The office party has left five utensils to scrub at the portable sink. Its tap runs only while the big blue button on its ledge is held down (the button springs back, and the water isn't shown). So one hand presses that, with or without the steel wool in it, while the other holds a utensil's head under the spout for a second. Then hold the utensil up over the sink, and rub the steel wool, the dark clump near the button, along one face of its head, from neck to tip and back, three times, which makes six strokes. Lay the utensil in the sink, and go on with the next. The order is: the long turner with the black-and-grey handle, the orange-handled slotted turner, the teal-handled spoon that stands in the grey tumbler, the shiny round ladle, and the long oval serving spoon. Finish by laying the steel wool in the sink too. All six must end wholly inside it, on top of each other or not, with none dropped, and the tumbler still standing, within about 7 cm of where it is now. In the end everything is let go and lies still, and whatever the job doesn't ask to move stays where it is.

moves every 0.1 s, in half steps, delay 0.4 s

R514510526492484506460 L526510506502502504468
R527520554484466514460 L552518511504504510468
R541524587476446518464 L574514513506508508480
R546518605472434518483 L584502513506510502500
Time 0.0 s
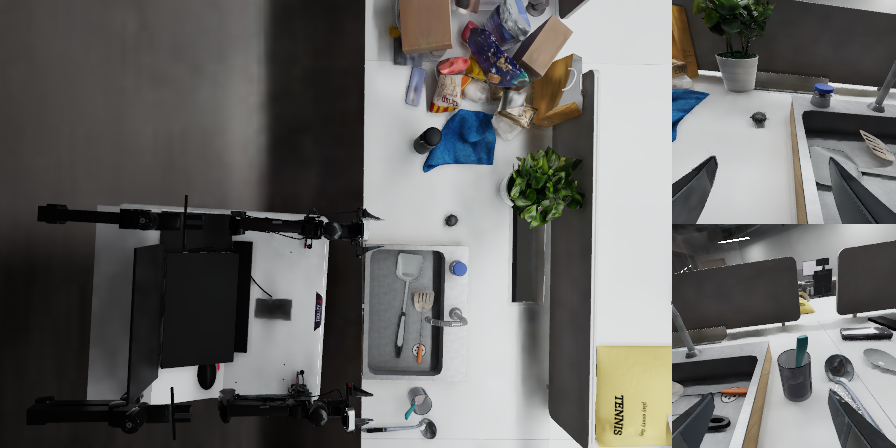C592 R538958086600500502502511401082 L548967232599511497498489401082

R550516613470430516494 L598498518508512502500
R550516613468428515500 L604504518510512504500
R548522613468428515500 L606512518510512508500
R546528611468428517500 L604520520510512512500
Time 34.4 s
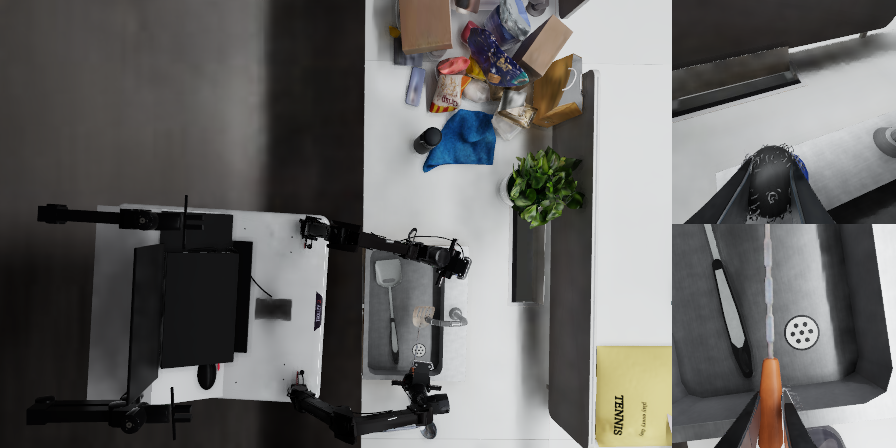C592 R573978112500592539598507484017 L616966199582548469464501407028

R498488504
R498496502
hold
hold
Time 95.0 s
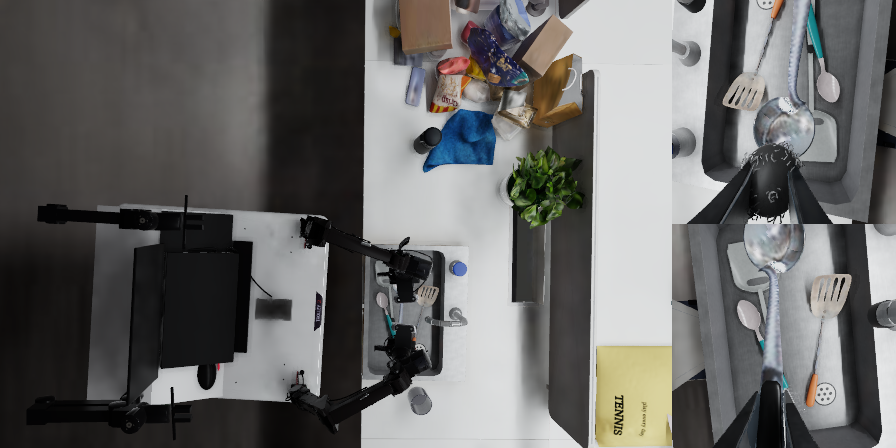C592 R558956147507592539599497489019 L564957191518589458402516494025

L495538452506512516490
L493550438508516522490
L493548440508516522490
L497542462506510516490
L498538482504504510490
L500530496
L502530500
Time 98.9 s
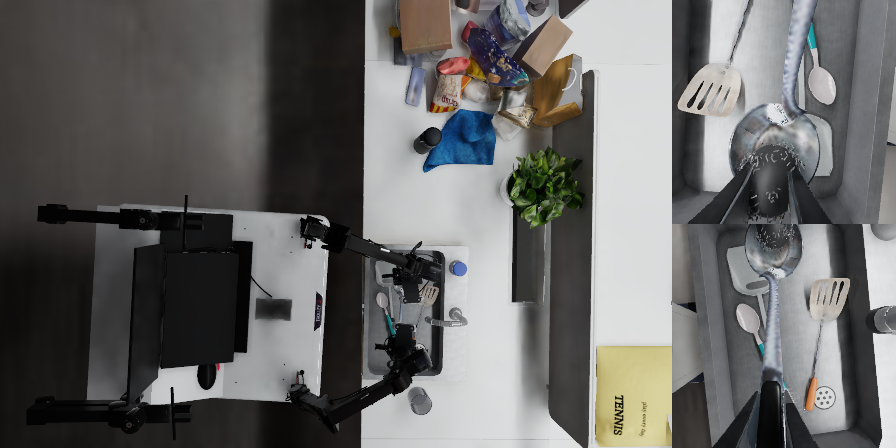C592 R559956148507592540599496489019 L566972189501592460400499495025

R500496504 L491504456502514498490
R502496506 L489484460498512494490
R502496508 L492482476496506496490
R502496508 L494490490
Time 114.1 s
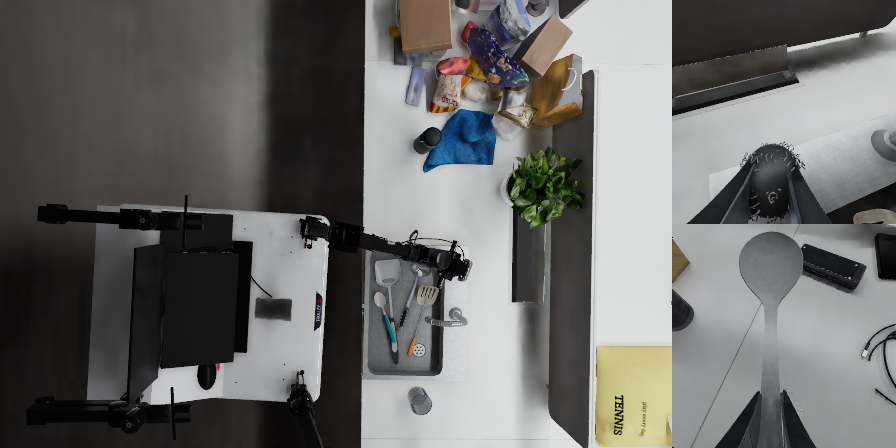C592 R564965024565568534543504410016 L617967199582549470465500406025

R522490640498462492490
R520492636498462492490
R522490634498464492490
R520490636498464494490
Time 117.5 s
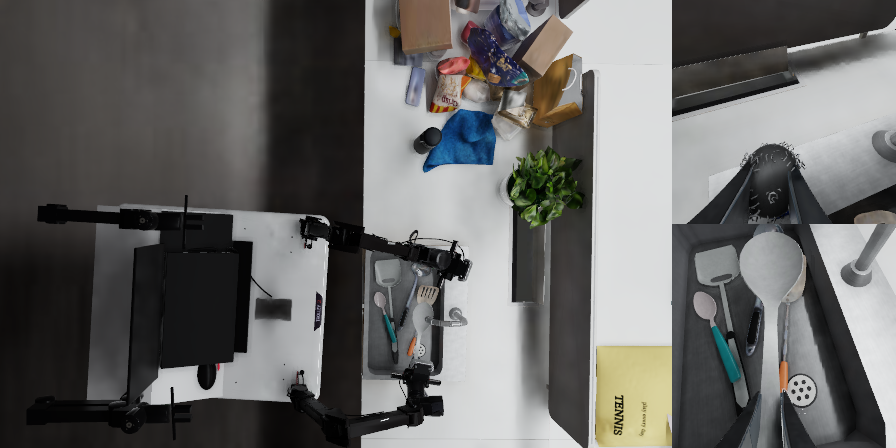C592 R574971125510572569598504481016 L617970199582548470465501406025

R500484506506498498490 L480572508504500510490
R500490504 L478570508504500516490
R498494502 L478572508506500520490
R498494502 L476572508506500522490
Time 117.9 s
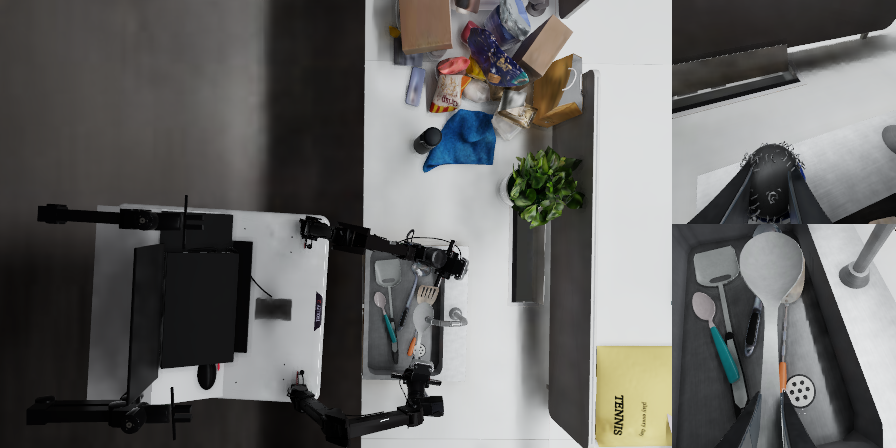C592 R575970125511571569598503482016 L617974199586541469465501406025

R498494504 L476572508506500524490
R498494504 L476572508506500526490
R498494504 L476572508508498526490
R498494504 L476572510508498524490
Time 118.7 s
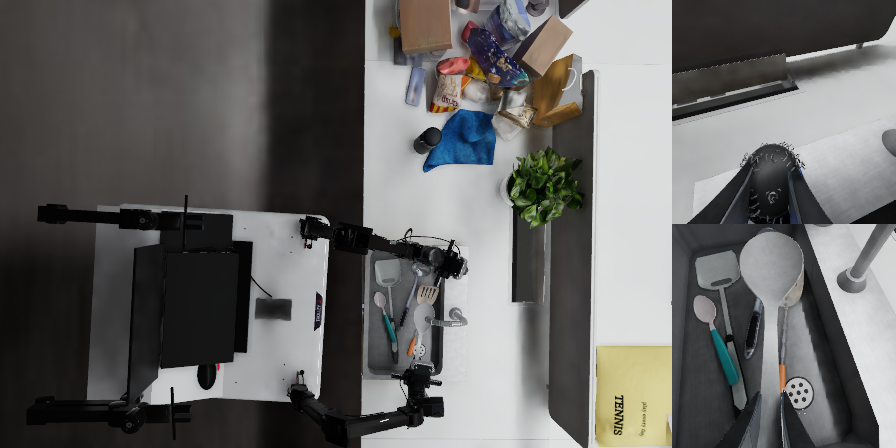C592 R575970125511570570598503482016 L618973199587537467464501407025

L474572508508498526490
L476572508508498524490
L482540506508498524490
L488510504506498524490
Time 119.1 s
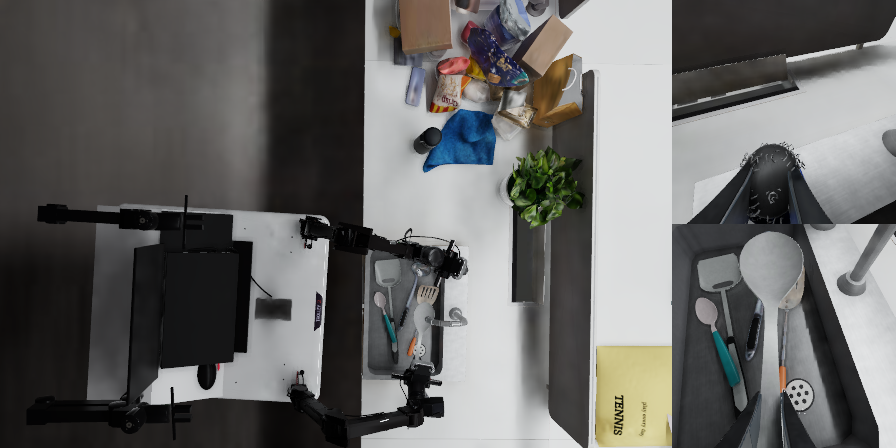C592 R575969125511570571598502482016 L618973199587537467464501407025

R486502522 L478470504508502524490
R471502544 L470430504506506518490
R457504569 L430448499512532518490
R453506579 L400466492516556514490
R453508581496504498490 L382490486518572516490
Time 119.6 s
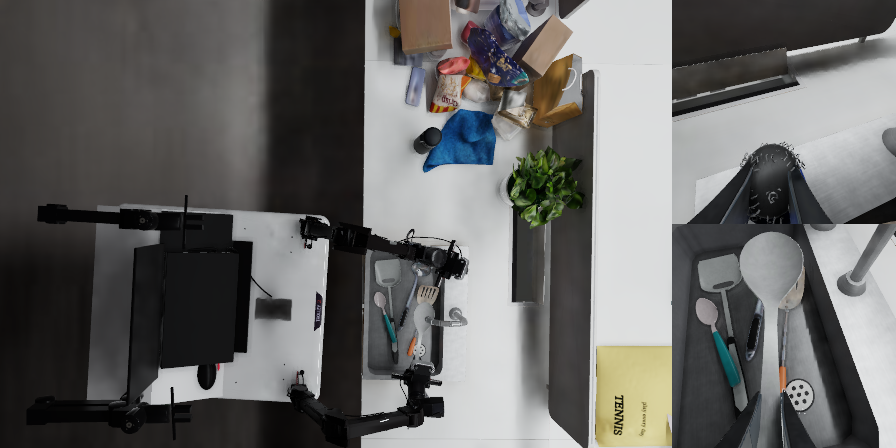C592 R573969128510570571598503483016 L617969199583545468464500407025

R455508581496506498490 L376502482520576518490
R465508569496508498490 L376502480520576516490
R471508558496508498490 L376496482518576514490
R492506528496508498490 L374494484516576514490
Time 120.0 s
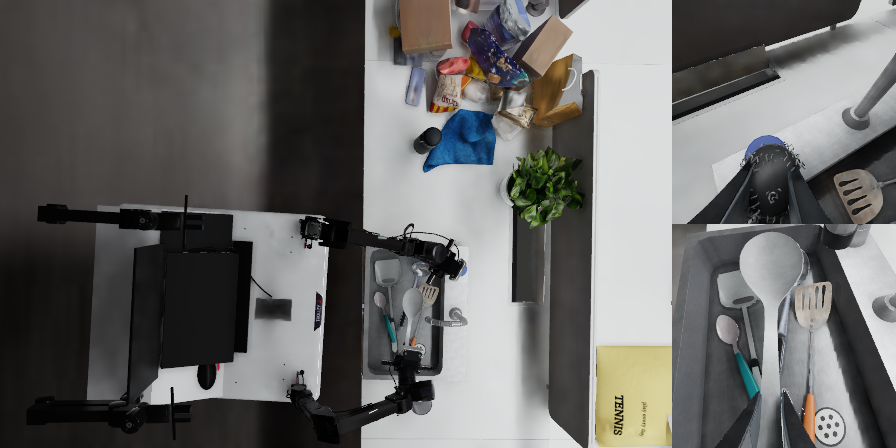C592 R563969142509569572599503485016 L603961199569554452442503419025

R504504506498506498490 L370496486516578516490
R512504494498506496490 L384496486514568514490
R510506494496504496490 L398500488510560514490
R510504496 L436502491504536510490
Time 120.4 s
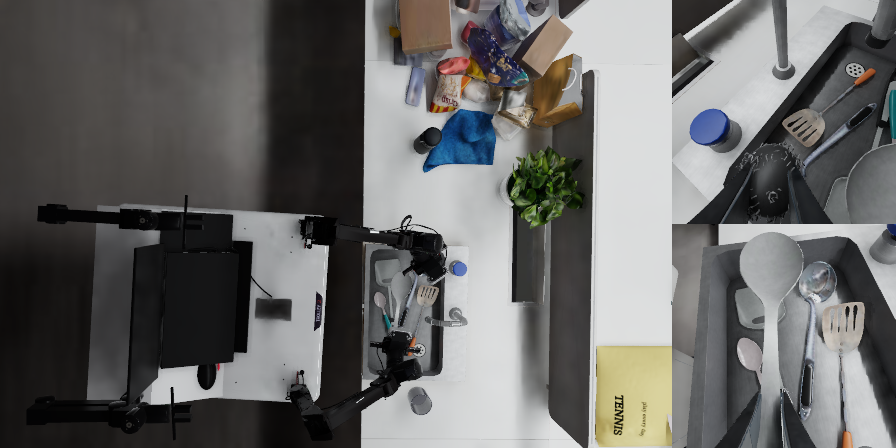C592 R555970154509570571599503485016 L583959197538565434412504453025

R510504496 L464500491498518508490
R508504496 L484498494496506504490
R508504496 L488498494496504504490
R508504496 L488498494496502504490
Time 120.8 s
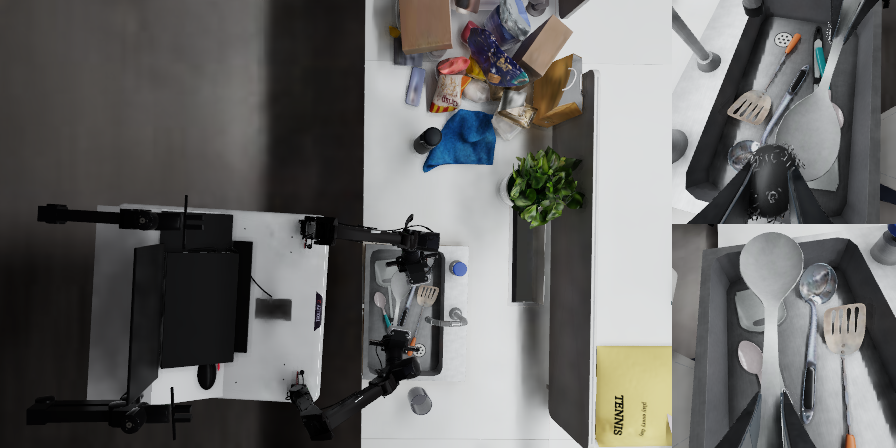C592 R556970154510570571599503484016 L568958196510573432401501486025

R508504496 L488498494496502506490
R508504496 L488498494496502506490
R508504496 L488498494496502506490
R506504498 L488498494496502504490
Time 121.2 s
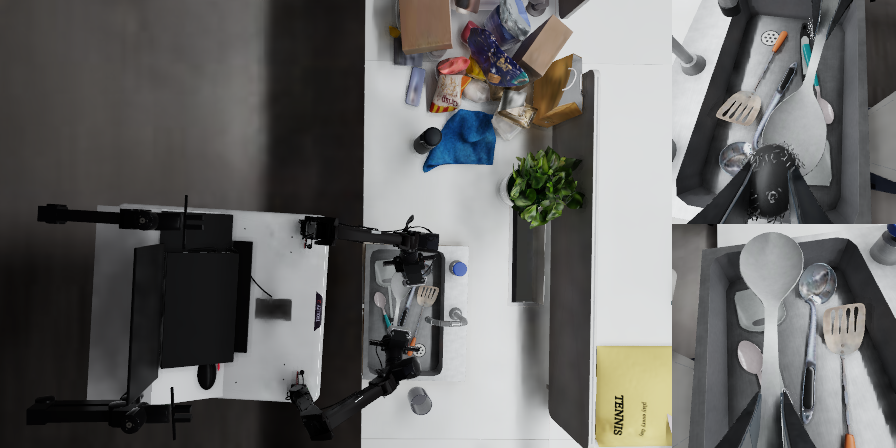C592 R556970153510570571599503483016 L567958196509573432401501487025

R504502500 L488498494496502504490
L488498494496502504490
L488498494496502506490
L488498494496502506490
L488498494496502506490
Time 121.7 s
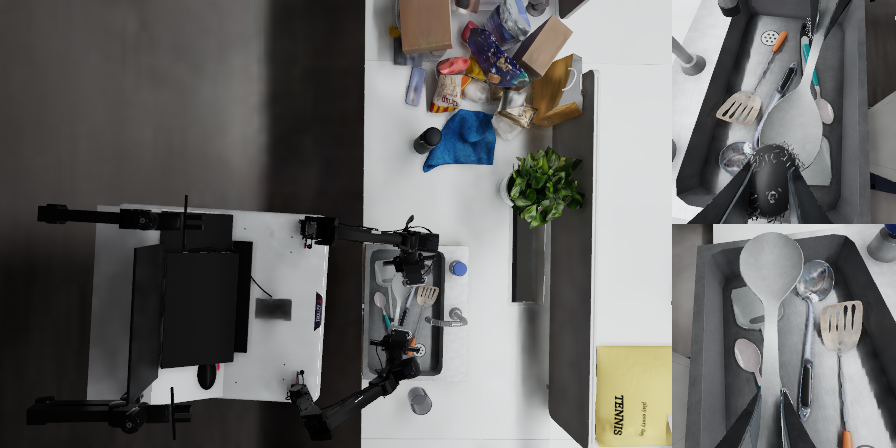C592 R557970153511571570598502483016 L567958196509573432401501487025

L488498494496502506490
L488498494496502504490
L488500494496502506490
L483510464496512512490
L475522434498524518490
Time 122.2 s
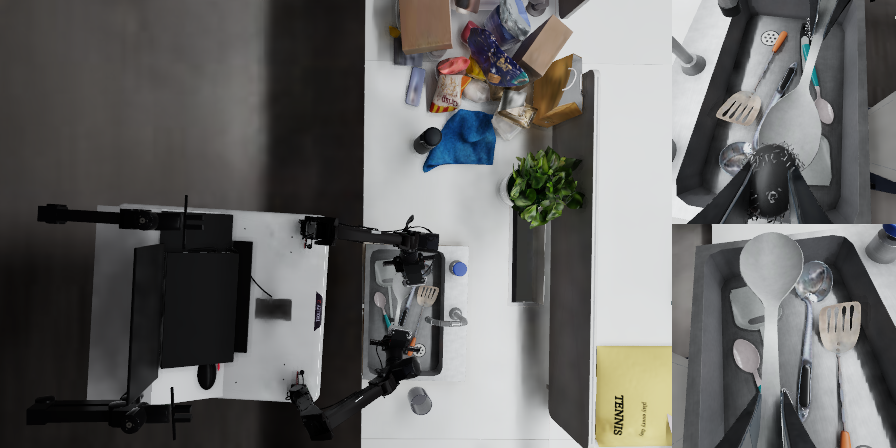C592 R557970153512571570598501482016 L567958195509573432401501488025

L469530413498530522490
L467528415500530522490
L473528438500522518490
L477532456498514514490
L484532478498506510490
L488530486496504508490
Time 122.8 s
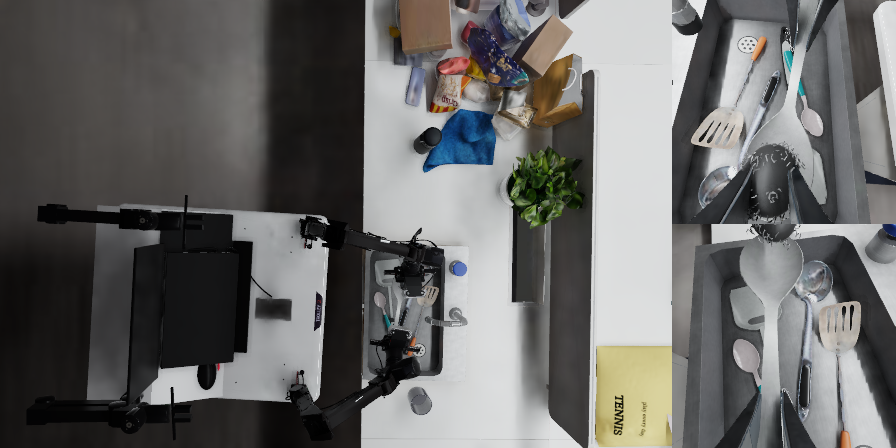C592 R557970153512571570598501482016 L565963182492573433400492503025

L488520496498500508490
L488512502498500508490
R500494504 L493516532500490512490
R500494504 L497526558502482516490
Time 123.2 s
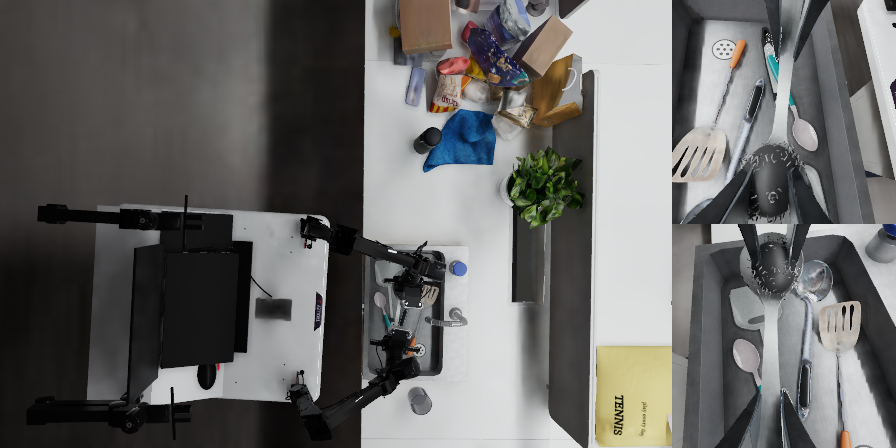C592 R557970153512571569598501482016 L564969177486573434401489509025

R500494504 L503522580504476514490
R500492504 L501510584504474510490
R500492504 L497500574504478508490
R500492504 L497498562502480506490
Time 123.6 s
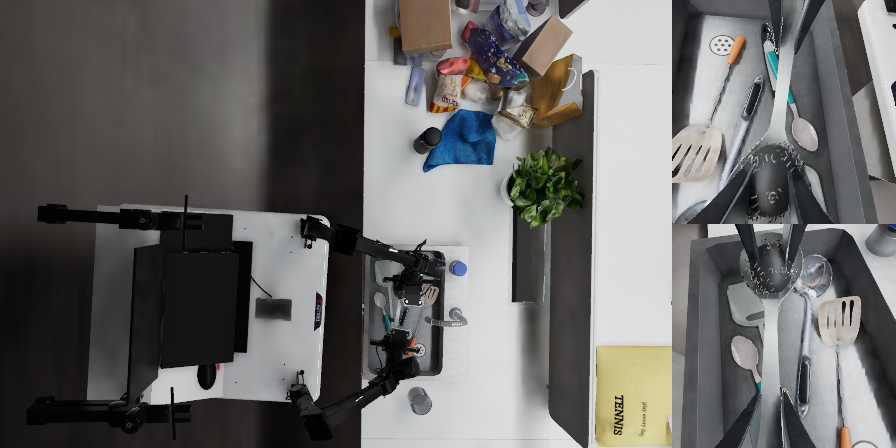C592 R557971152512572568598501481016 L564973184487572432401484501025

R498492504 L493502534502490506490
R500494504 L490504510502498506490
R500494502 L484506474500510506490
R500494502 L481508450500516506490
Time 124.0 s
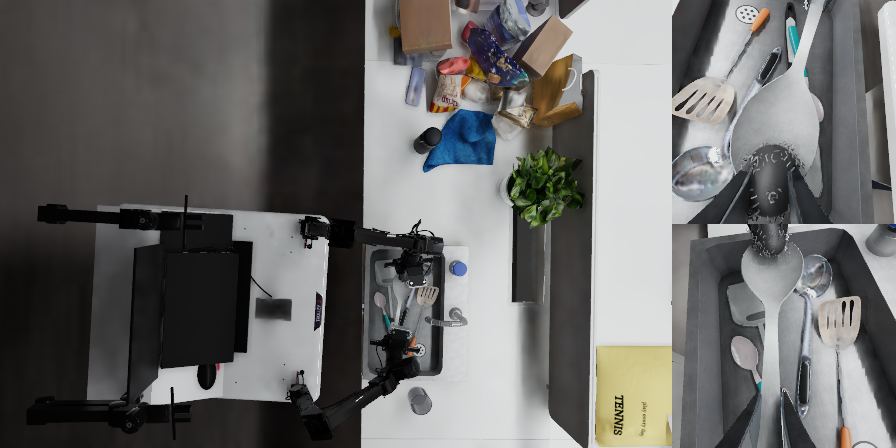C592 R557971153512572569598501482017 L566973195495573432402482488025

R500494502 L477506426498524506490
R502492504 L473500412496528504490
R502494504 L473490418494526502490
R500496502 L475478430494522498490
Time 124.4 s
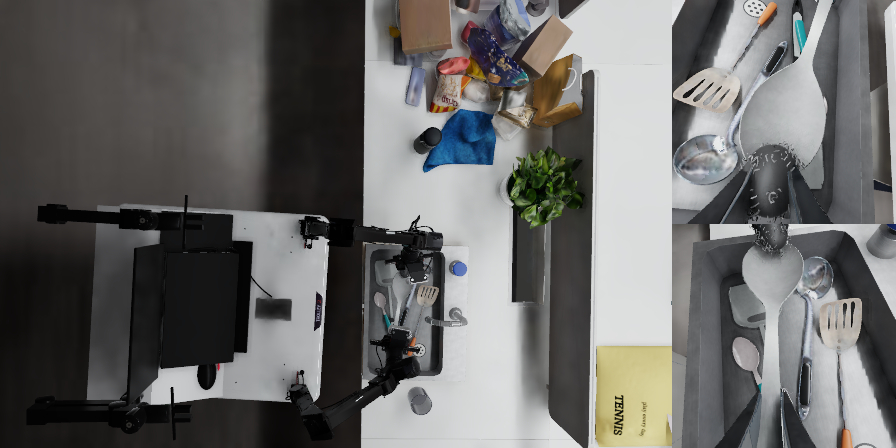C592 R557971153511572569598502482017 L566974192492574433402483492025

R500496502 L479482454494514500490
R502496502 L482490470496510502490
R500496502 L488504504498500508490
R500496502 L494514526500492512490
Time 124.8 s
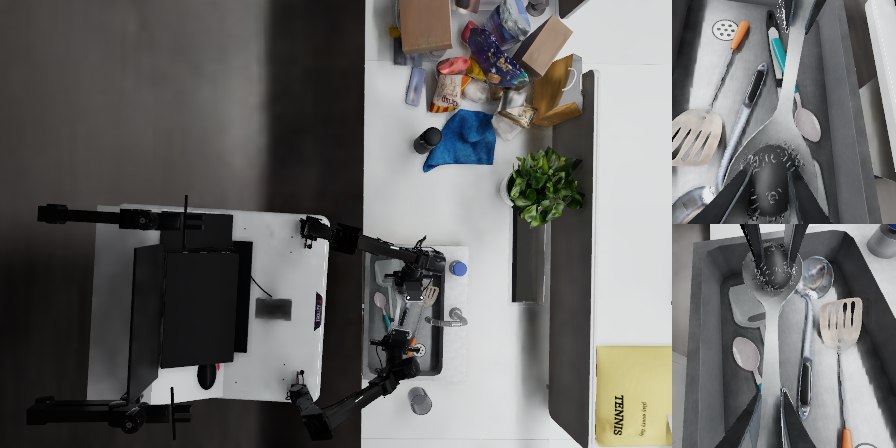C592 R557971153512571569598502482016 L564972179485574434401486507025

R500494504 L497524554502484516490
R500496504 L501528572504478518490
R500496502 L501516580504474514490
R500494502 L499504580502474510490
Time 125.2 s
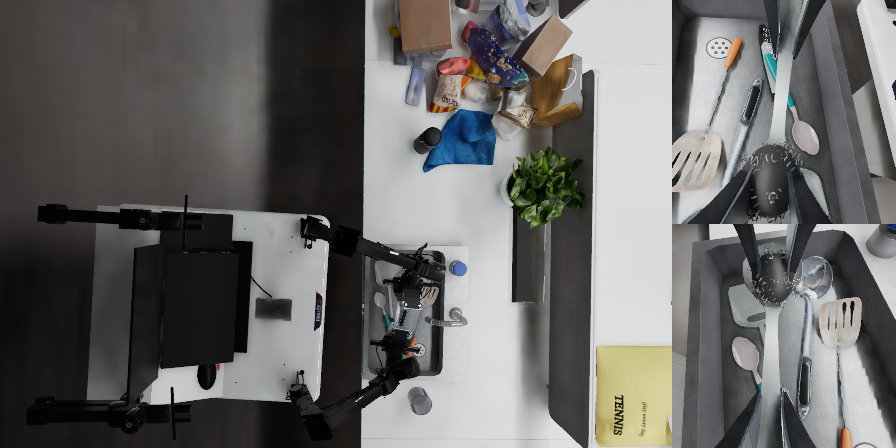C592 R557971153512571569598502482016 L563972177484573433401486508025

R500494502 L497498562502480506490
R500496502 L495502546502486506490
L490506512502496506490
L486502488500504506490
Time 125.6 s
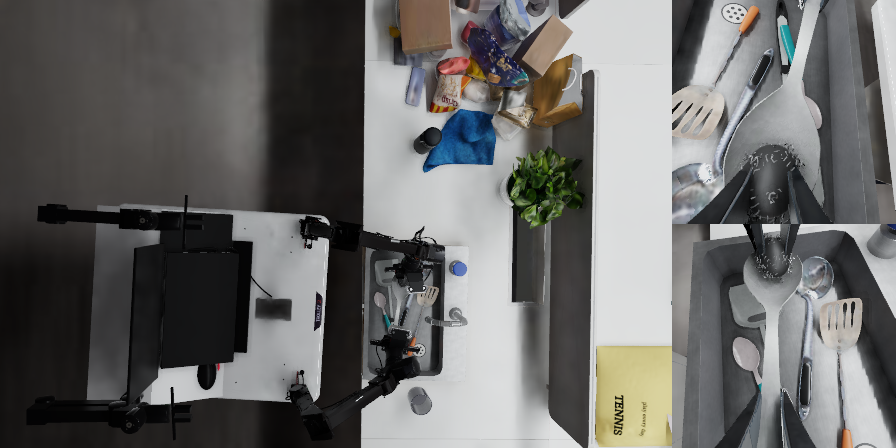C592 R557971153512571569598501482016 L565975192490573432402480492025

L483504458500516504490
L479504434498522504490
L473498418496526504490
R502496500 L471490412494528502490
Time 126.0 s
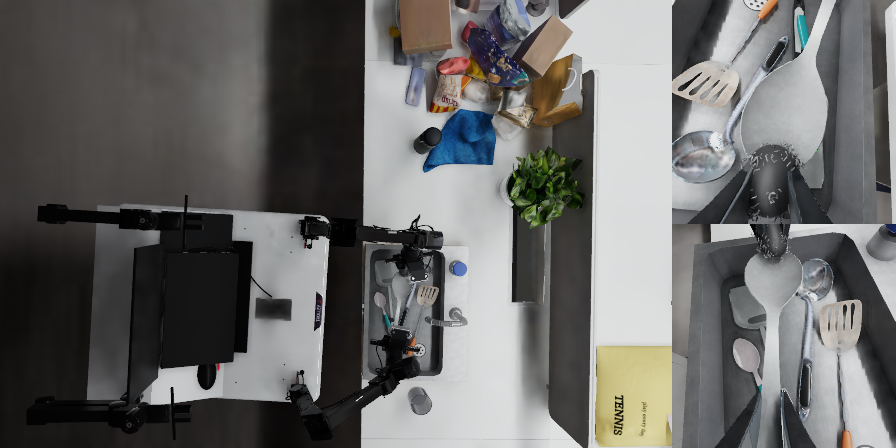C592 R557971153511571569598502482017 L566975195493574433403480488025

L477478428494522498490
L477474442494518498490
L480486470494510502490
L484498490496504506490
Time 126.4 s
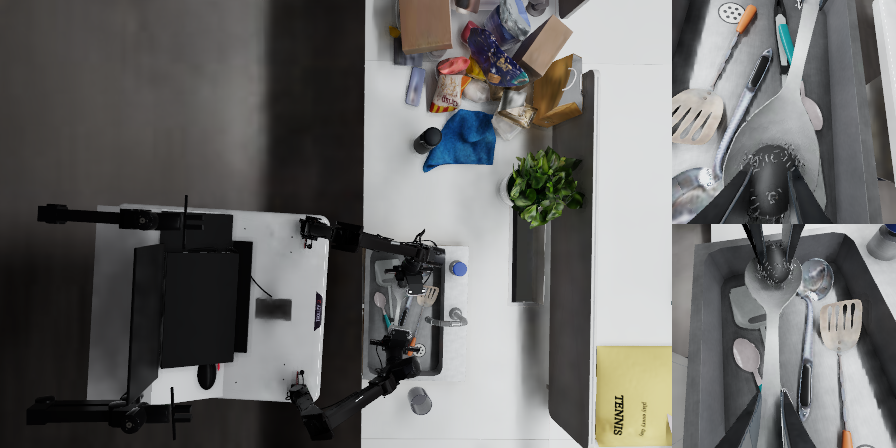C592 R557971153511571569598502482016 L565975183486574434402483502025

L492514522500494512490
L495526542502486518490
L499532568504480518490
L501528578504476518490
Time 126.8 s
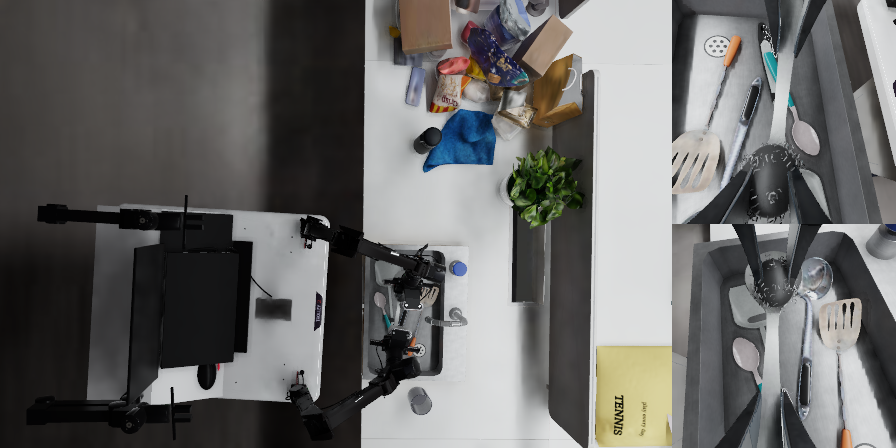C592 R557971153512571569598502482016 L563972175483573434401487510025

L499514578504476514490
L497502572502478510490
L493500548502484508490
L494506530502490506490
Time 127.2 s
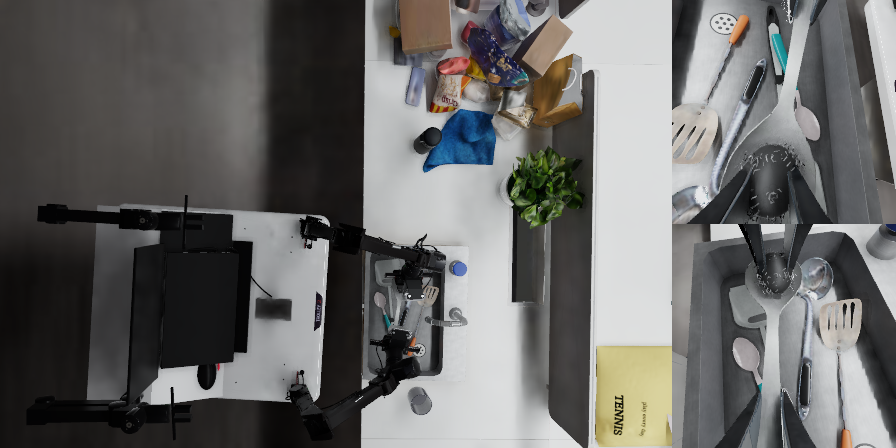C592 R557971153511571569598502482016 L565977186486573433402479498025

L486504492500504504490
L483502468500512504490
L479500442500520504490
L477502424498524504490
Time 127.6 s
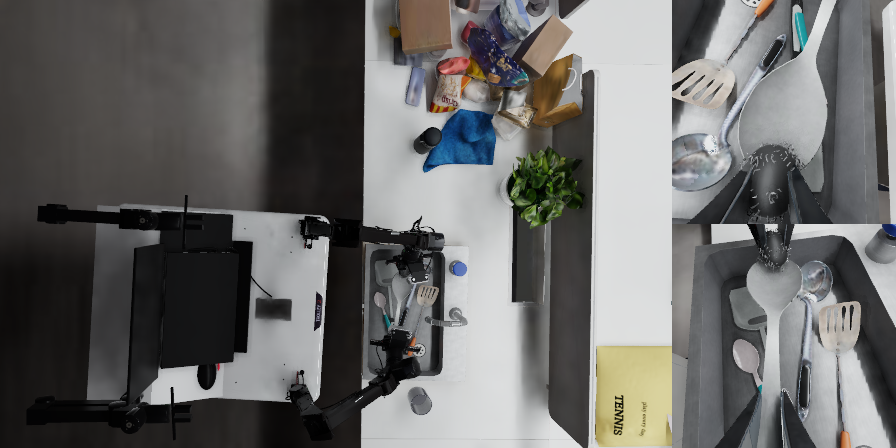C592 R557970153512571570598501482017 L566978196492573432404477487025

R504502500 L471488414494528500490
L473474418492526496490
L479474442494518496490
L481484466496510502490
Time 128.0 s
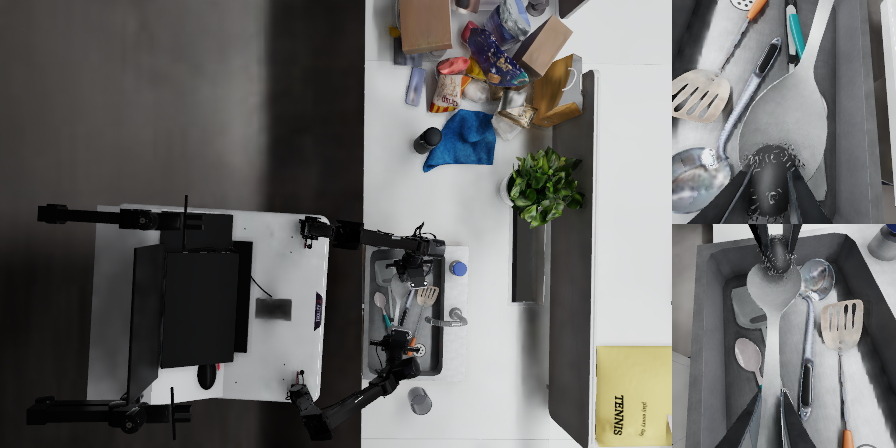C592 R556970153511571570598502482017 L565978187486574434402479497025

L484494486498504506490
L488498496498502506490
L486500498498502506490
L486500496498502506490
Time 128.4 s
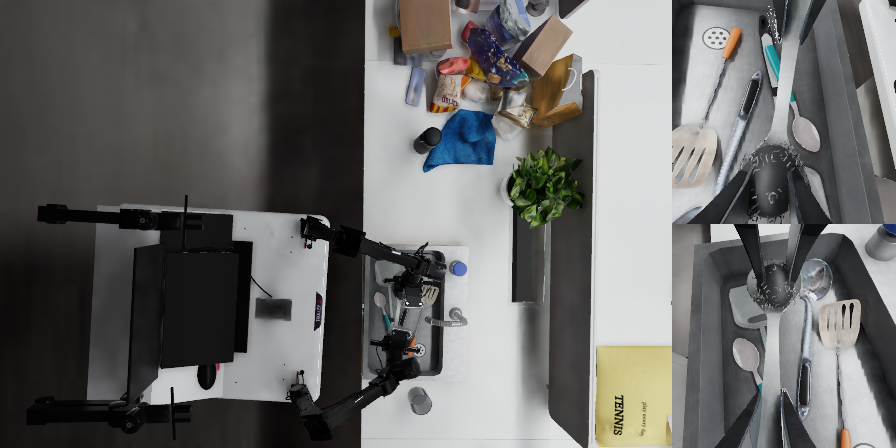C592 R557970153512571569598501482016 L563974176482573434402485510025

L486500496498502506490
L488500498498502506490
L488500496498502506490
L488500498498502506490
L486500496498502506490
L488500498498500506490
L488500496498502506490
L488500496498502506490
L488500498498502506490
L490480506498500506490
L492458514498502506490
R506528482508494506490 L483446544498502506490
R515558460514490510490 L473446574498502508490
R519590438520484514490 L465458581498502508490
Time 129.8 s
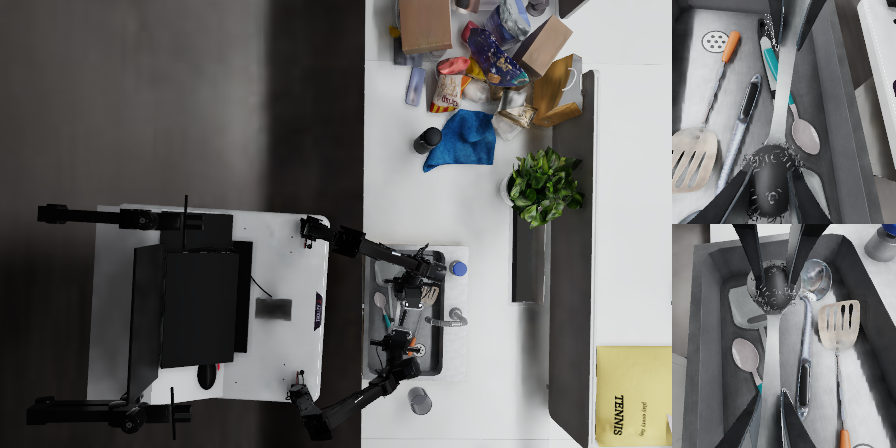C592 R557970153512570570598501482016 L563973176482573434402485510025

R519600434526478514490 L463468573496504506490
R511594448524480512490 L469482540496504506490
R503584464518484508490 L476492512496504506490
R498554486510490502490 L482494496496502506490
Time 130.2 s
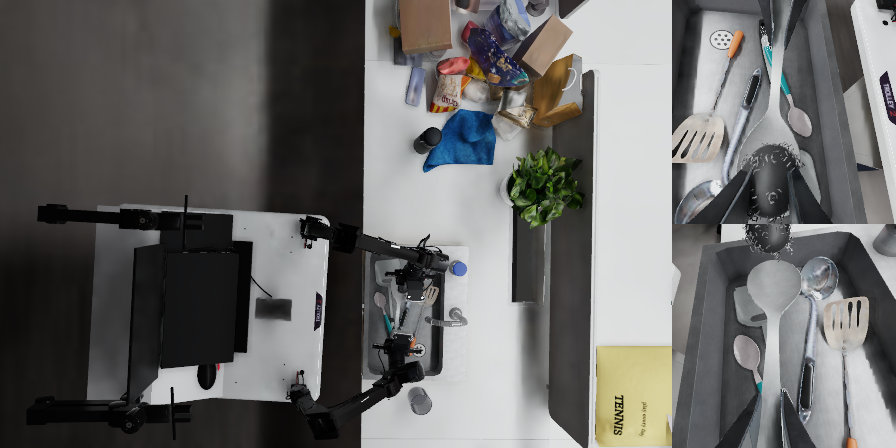C592 R559979148503564577599509489016 L563964188483574435402485508025

R498534494504496502490 L484494494496502506490
R498514498 L486494496496502506490
R496510496 L486492496496500506490
R494508494 L486492496496500506490
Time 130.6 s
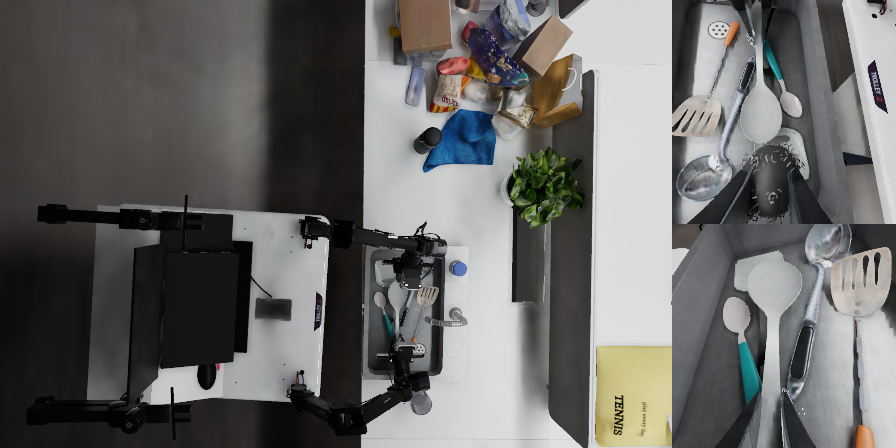C592 R561995140492554584599516500016 L561963193482574435402485510025

R494508494 L486494494496500506490
R494508494 L486494494496502506490
R494508494 L486494494496500506490
R494508494 L486492496496500506490
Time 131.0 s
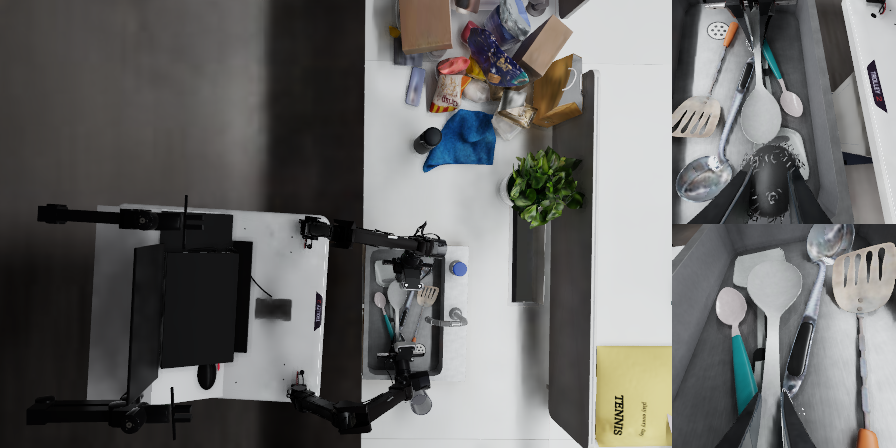C592 R561996141492552585599515501016 L561963193482574435402485510025

R494508494 L486492496496500506490
R494508494 L486492496496500506490
R494506494 L486492494496500506490
R496506496 L486492494496500506490
R498506496 L486492496496500506490
R498506498 L486492496496500506490
R498506498 L486494496496502506490
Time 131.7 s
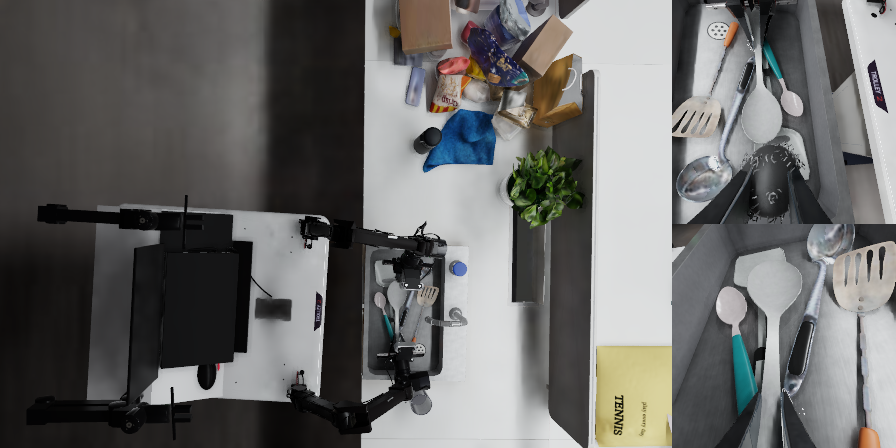C592 R561996140491552585599516500016 L561963193483574435402485510025

R498506496 L486494494496502506490
R498506496 L484492494496500506490
R498506498 L486492496496500506490
R498506498 L486494496496500506490
R498506498 L486494496496500506490
R498506496 L486494494496500508490
R498506498 L486492494496500508490
R498506498 L486492494496500506490
R498506496 L486494496496500506490
R498506498 L486494496496500506490
R498506498496500500520 L486494496496500506490
R498506498496500500520 L486494494496502506490
R498506496496500500516 L486492494496502506490
R500504496 L486492496496500508490
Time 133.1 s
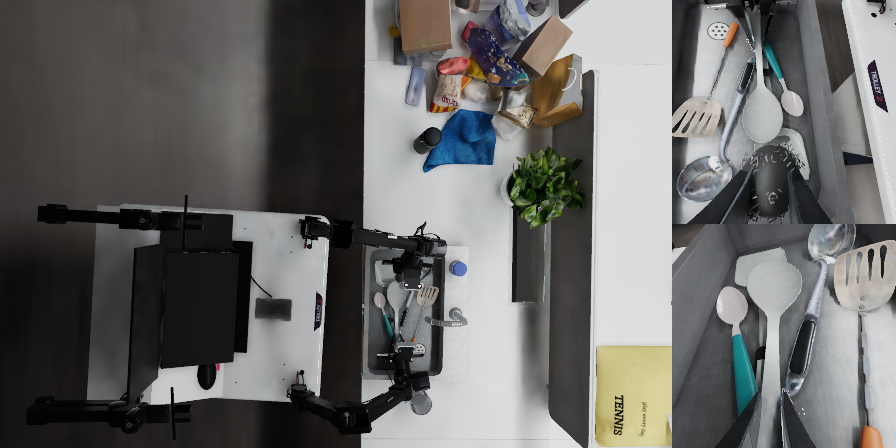C592 R561996140491552585599516501018 L561963193483574435402486510025

R502504498 L486494496496500508490
R502504498 L486494494496500506490
R502504498 L486494494496500506490
R504476488 L486494496496500506490
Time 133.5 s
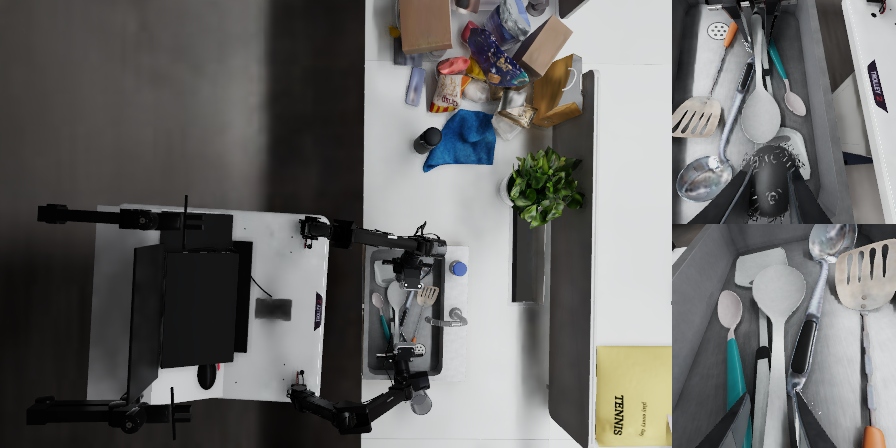C592 R560996140491552585599517501035 L561963193483574435402485510025

R504448478 L486494496496500506490
R505410464 L486494494496500506490
R503392456496504498500 L486494494496500506490
R491396438492516496500 L490522498500496502490
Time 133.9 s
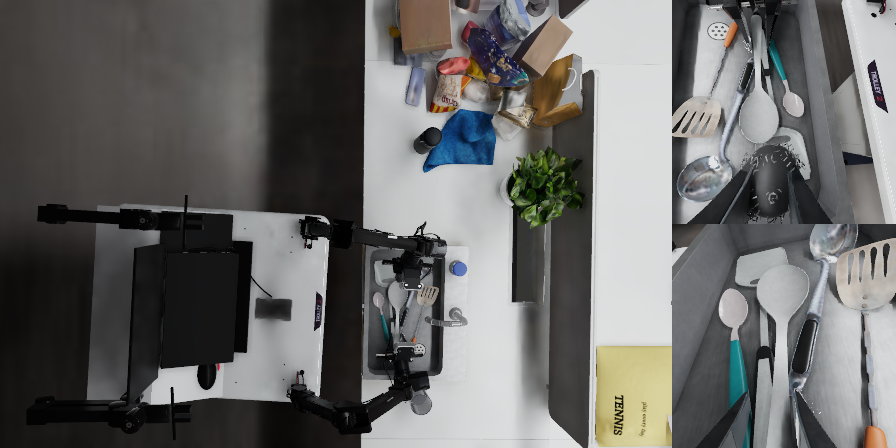C592 R560994140490552585598517501035 L561963193483574435402486510025

R483406420490528494500 L492548500506492496490
R478432404484544490500 L498580504512488488490
R474454394480554490500 L504596506514486482490
R480470406480552488500 L506602506512486482490
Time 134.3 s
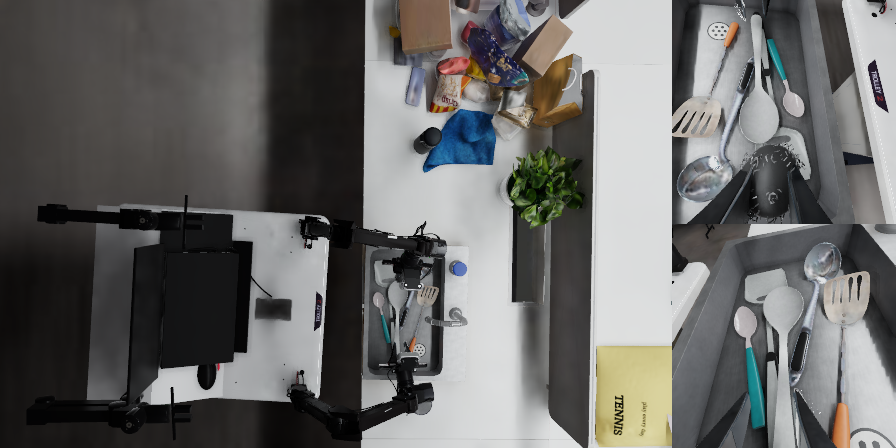C592 R560975130497553585599514494035 L561966193484574435401487508025

R487476420484546490500 L508598504510488484490
R497490454490528494500 L504580500506492490490
R504498480494512498500 L502566498502496496490
R506502494 L498546498
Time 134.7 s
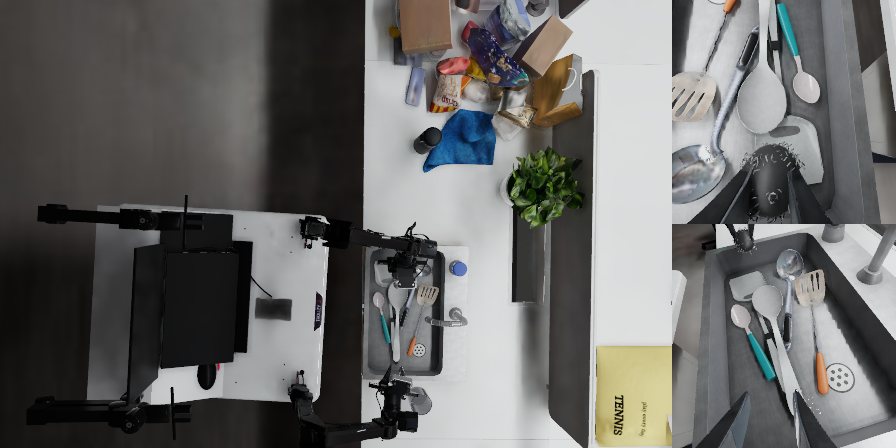C592 R556966114523559577594506467035 L561982195495580441400495501025

R504502494 L492536498
R504502494 L490516498
R504502494 L488508498
R506502494 L486504498
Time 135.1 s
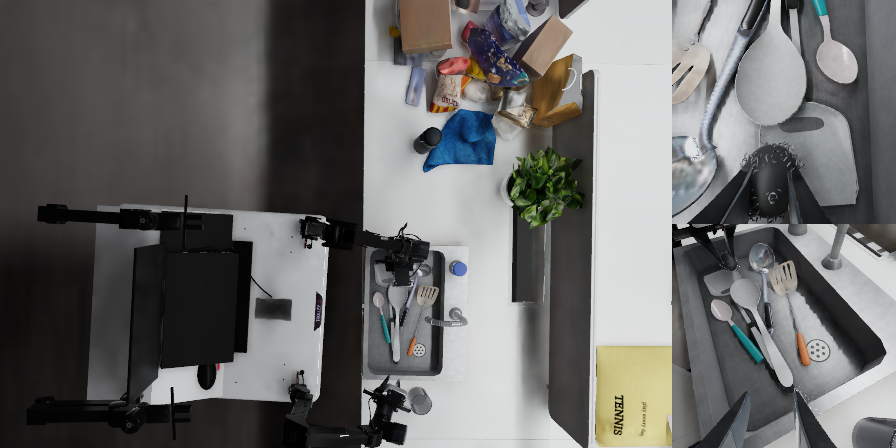C592 R555964110532561573590503457035 L562995195502582443400501497025

R504502494 L486504498
R504500496 L486504500
R504500496 L486504500
R504500496 L488502498
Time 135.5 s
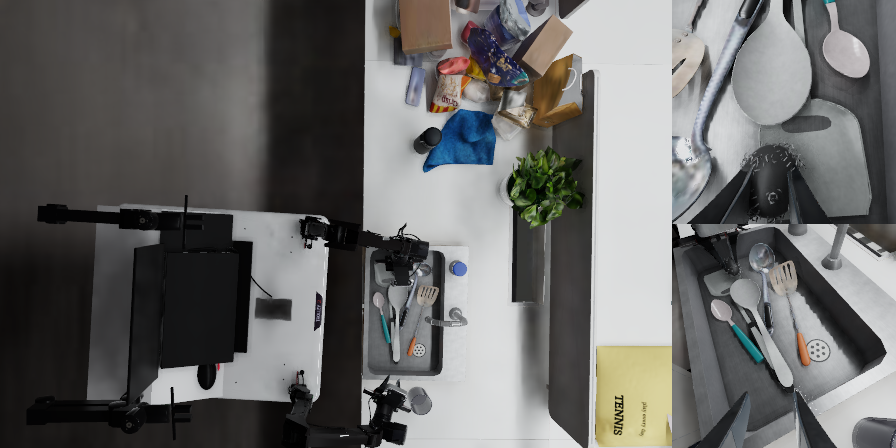C592 R555964109532561572590503457035 L563996195503582443400502497025

R504500496 L488502498
R504500496 L488502500
R504500498 L488502500
L490502498
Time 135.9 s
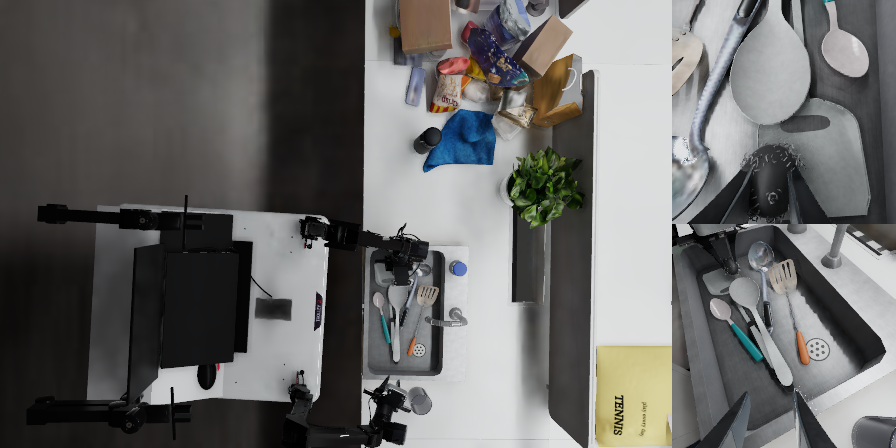C592 R555964109532561572590503457035 L562997195503582443400501497025

L490502498
L490502498
L490502498
L490502500
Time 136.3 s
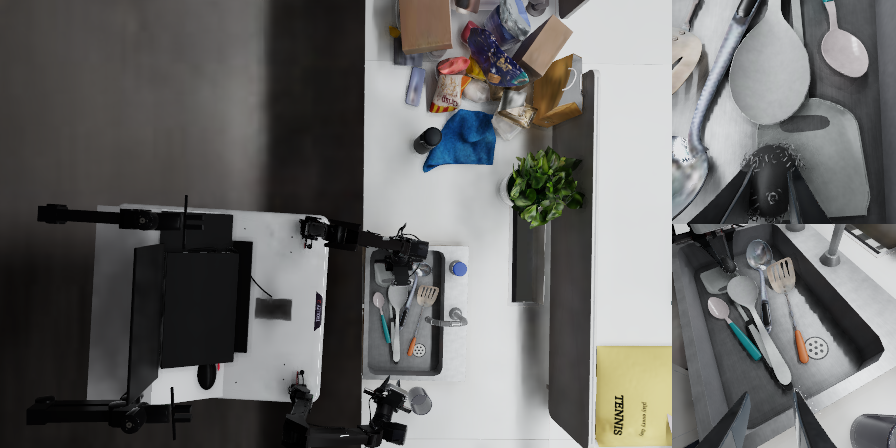C592 R555965109533562571590502456035 L562997195503582443400501497025

L492502500
L494500498
L494500498
L494500498
L494500498
L494500498
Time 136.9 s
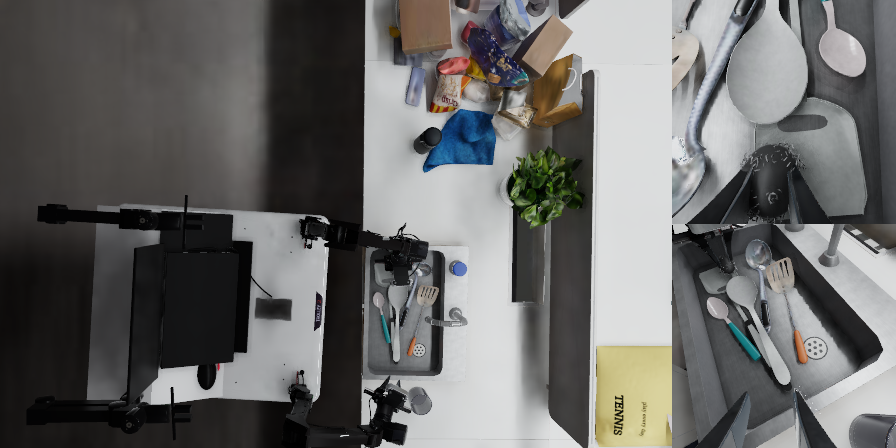C592 R555965109533562571590502456035 L561997195501582443400500497025

L494500498
L496500498
L496500498
L496500498
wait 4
L498498498498500500524
L498498500500500500524
L500498500500500500519
hold
hold
hold
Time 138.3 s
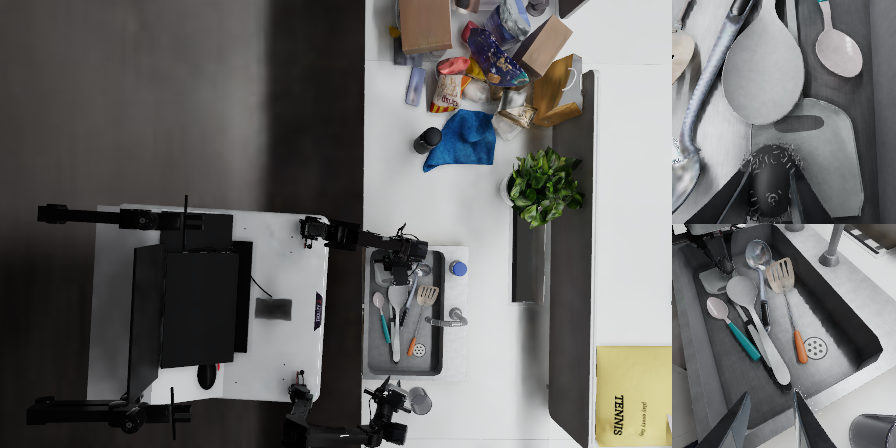C592 R555965109533562571590502456035 L561997195501582443400499497046

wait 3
L502472508
L502446514
L500414524
L495400532
L491390548
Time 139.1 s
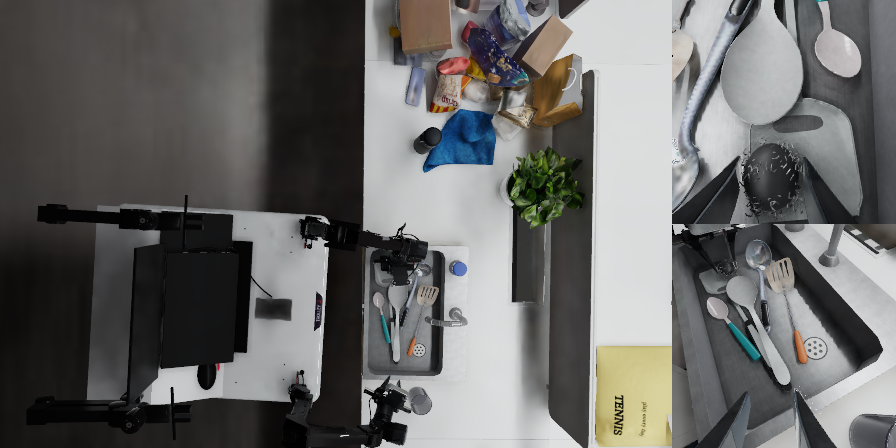C592 R555965109533562571590502456035 L561996195500582443400498497047

L489390558
L489406558
L487420552
L488456528
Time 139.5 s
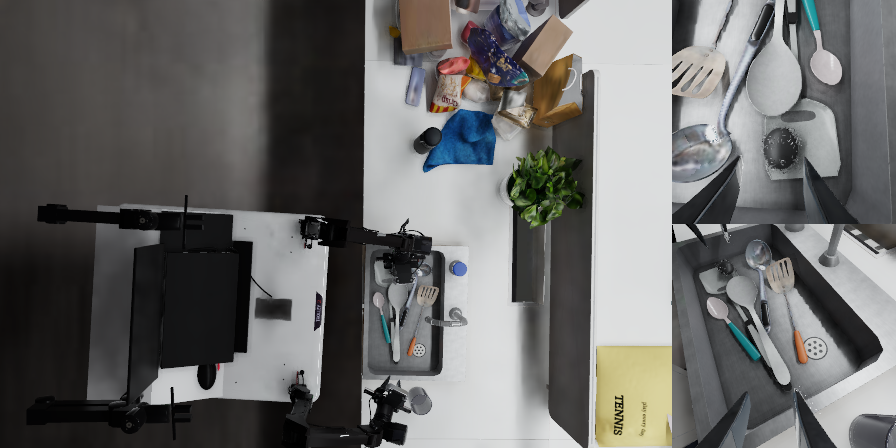C592 R555965109533562571590502456035 L562975202502582443400500496047

L490488510
L494504500
hold
hold
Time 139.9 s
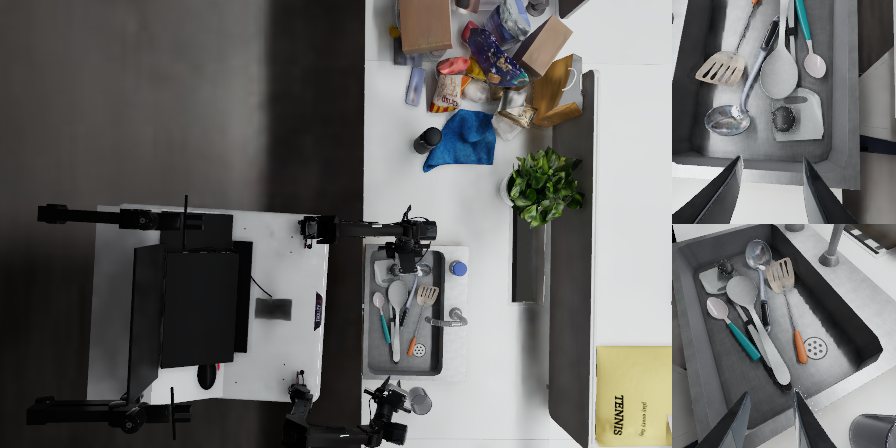C592 R555965109533562571590502456035 L562961210502582443400500496047

hold
hold
hold
hold
hold
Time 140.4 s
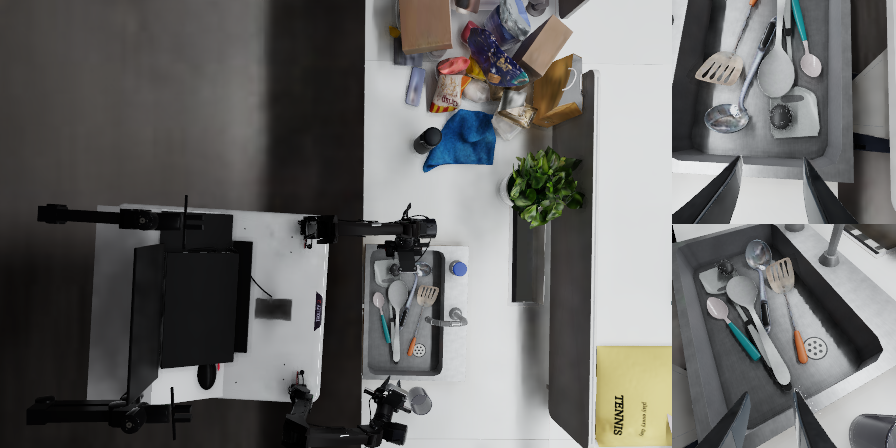C592 R555965109533562571590502456035 L561961210501582443400499497047

hold
hold
hold
hold
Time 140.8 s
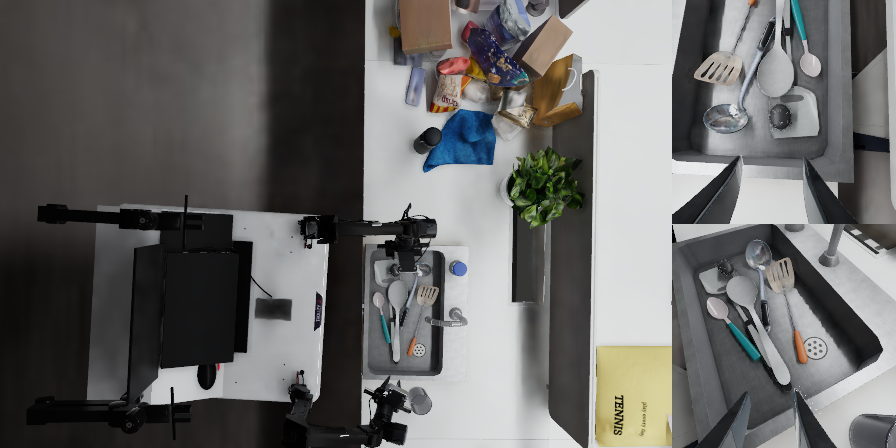C592 R555965109533562571590502456035 L561962210501582443400499497047

hold
hold
hold
hold
